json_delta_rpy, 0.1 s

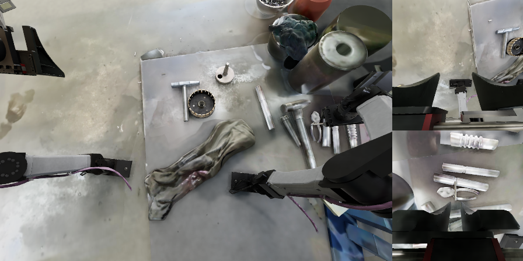R 283 -588 73, 5 -52 -85, -99 -11 1, 25. L 273 373 319, 46 -1 -89, 1 -100 2, 87. Camera 72 -93 654, 20 6 -98, 10 -99 -4

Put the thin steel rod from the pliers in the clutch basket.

{"right": {"rotation": {"roll": -0.1, "pitch": 0.1, "yaw": -0.1}, "grip": 0.27}}
